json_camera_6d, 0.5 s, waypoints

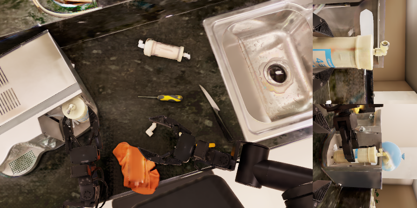R -43 87 1006, -93 -32 16, 35 -92 20, 88. L -236 21 1025, -17 -97 17, 99 -16 6, 56. Camera 1148, 0 -21 -98
{"right": {"position": [-0.043, 0.087, 1.006], "rotation": [-0.083, -0.238, -0.968, 0.349, -0.917, 0.196], "gripper": 0.088}, "left": {"position": [-0.236, 0.021, 1.025], "rotation": [0.033, -0.175, -0.984, 0.985, -0.159, 0.062], "gripper": 0.056}}

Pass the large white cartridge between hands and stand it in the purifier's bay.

{"right": {"position": [-0.043, 0.087, 1.006], "rotation": [-0.082, -0.237, -0.968, 0.349, -0.917, 0.195], "gripper": 0.089}, "left": {"position": [-0.238, 0.020, 1.044], "rotation": [0.006, -0.207, -0.978, 0.986, -0.162, 0.040], "gripper": 0.049}}
